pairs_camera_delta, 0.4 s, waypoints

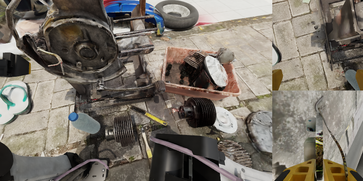R 488 328 298, 74 54 41, 59 -21 -78, 8. L -388 -65 336, 3 4 100, 100 0 -3, 94. Camera 565, -1 -51 -86

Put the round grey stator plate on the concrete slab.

R: position x=-10 y=+52 z=+45 rotation rx=-0.5 ry=-1.4 rz=+0.8 grip=-8 | L: position x=+0 y=+0 z=+0
